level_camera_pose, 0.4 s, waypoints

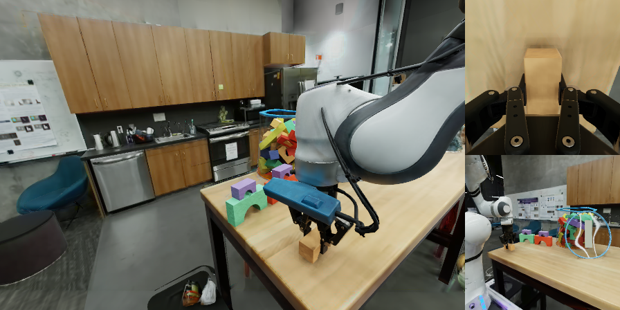R 162 333 341, 1 100 -1, 58 -1 -81, 38. Camera 364, -3 29 96, 100 9 0
R541583335501600499558499419038

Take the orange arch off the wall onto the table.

R540583335500600498556498417000
